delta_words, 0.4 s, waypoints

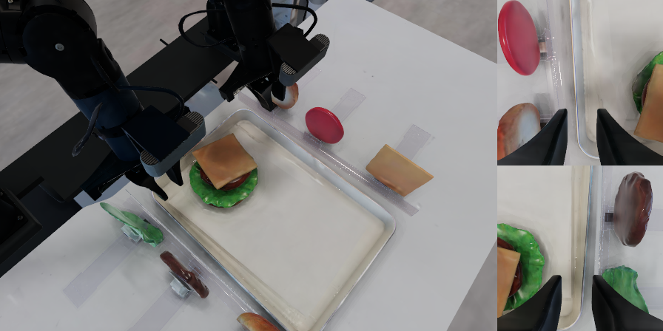R -117 398 178, 22 94 -25, -63 -5 -77, 20. L 32 412 335, 22 97 -11, -71 8 -70, 20. Camera 544, -1 89 46, 100 2 0

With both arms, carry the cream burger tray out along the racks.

R right 16 down 56 near 9 tipnear 3 cw 3 tipleft 9 open 1 L right 12 down 46 near 13 tipaway 7 ccw 3 tipleft 1 close 1
